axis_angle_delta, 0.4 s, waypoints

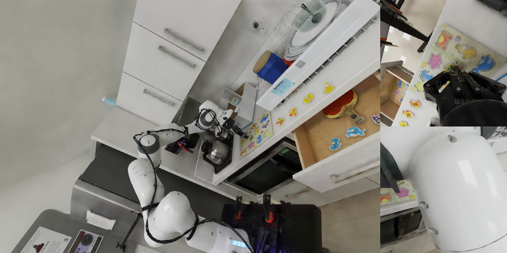R 602 132 34, -23 1 -97, 71 69 -16, 12. Camera -26 -774 567, 49 86 -16, 31 -34 -89

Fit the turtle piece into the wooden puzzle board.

position: 0.1 -0.4 0.5; rotation: -0.90 0.39 -0.19 0.6; gripper: 0.0
